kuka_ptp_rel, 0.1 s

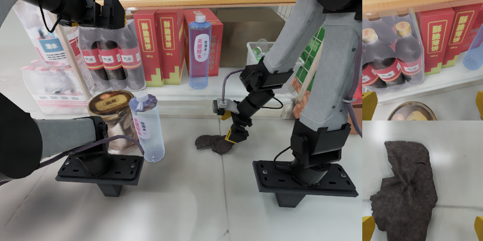R joints 16 103 32 -8 -29 -76, 224 -103 -56, 2 52 -86, 100 6 6, 93. L joints 14 41 58 -50 23 14, 235 246 295, 85 -18 -50, -21 -98 0, 93. Camera -264 5 410, 74 8 -67, 8 -100 -4

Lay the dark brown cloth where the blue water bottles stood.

R: PTP_REL {A1 0.70, A2 1.50, A3 -0.15, A4 2.05, A5 0.14, A6 0.91}
R: GRIP(94.0)
L: GRIP(93.8)
